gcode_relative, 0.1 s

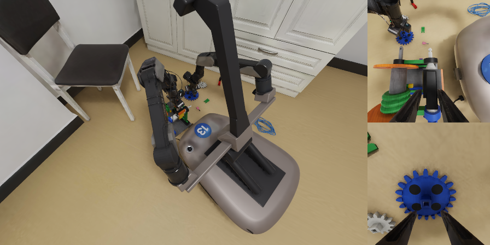R 450 -296 54, 31 -16 -94, 48 88 1, 43. L 283 18 268, -1 -19 -98, -100 8 -1, 29. Camera -182 429 1061, 38 -38 -85, -71 -71 0

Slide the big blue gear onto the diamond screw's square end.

T1 G91 G1 X1.1 Y-0.5 Z-5.7 A0.0 B0.0 C0.0 S43.6
T2 G91 G1 X-0.4 Y0.2 Z6.1 A0.0 B0.0 C0.0 S29.6
